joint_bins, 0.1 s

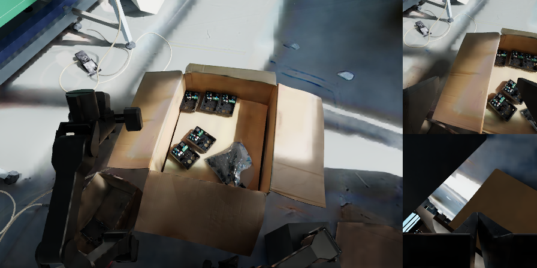R joints 112 157 94 -82 21 -60, -31 -57 85, 62 -57 -54, 19 78 -60, 0. L joints 0 69 75 -43 0 -1, 355 304 481, 79 -1 -62, 1 -100 2, 86. Camera -48 50 1061, 48 0 -88, -3 -100 -2

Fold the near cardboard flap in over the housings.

120 125 122 128 129 119 0 128 128 128 128 128 128 255
